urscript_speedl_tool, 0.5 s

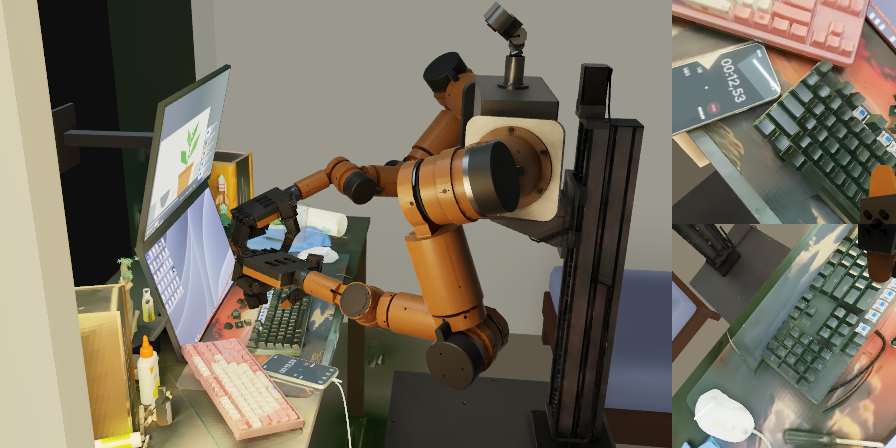R -174 759 1811, 29 94 -18, 93 -32 -18, 56, tips -95 -73 150, -109 -130 150, -83 -147 148, -37 -90 42, -19 -109 34. L -154 792 1624, -9 98 17, -99 -10 9, 40, tips -96 76 147, -97 117 150, -73 133 147, -37 91 43, -18 109 35. Camera 873, 0 34 94, 100 0 0

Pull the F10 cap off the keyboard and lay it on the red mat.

speedl(in_tool([0.047, 0.004, -0.076, 0.36, -0.04, 0.02]), a=5) # right
rq_move(160) # right
set_thumb([0.000, 0.000, 0.000]) # right
set_index([0.000, 0.000, 0.000]) # right
set_middle([0.000, 0.000, 0.000]) # right
set_ring([0.000, 0.000, 0.000]) # right
set_little([0.000, 0.000, 0.000]) # right
speedl(in_tool([0.000, 0.000, 0.000, 0.00, 0.00, 0.00]), a=5) # left
rq_move(188) # left
set_thumb([0.000, 0.000, 0.000]) # left
set_index([0.000, 0.000, 0.000]) # left
set_middle([0.000, 0.000, 0.000]) # left
set_ring([0.000, 0.000, 0.000]) # left
set_little([0.000, 0.000, 0.000]) # left
